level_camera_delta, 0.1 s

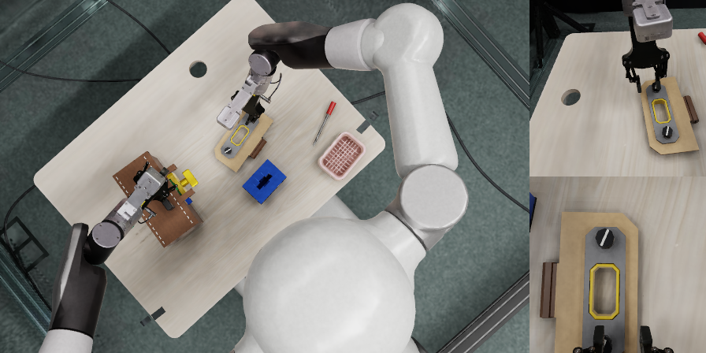R -58 1357 246, -27 88 -38, -82 0 57, 32. L -242 1230 85, 37 70 62, 77 14 -62, 0. Camera 1421, 0 100 6, 100 0 0

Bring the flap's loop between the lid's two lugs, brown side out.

R493501494506500495500 L499497501500500500500
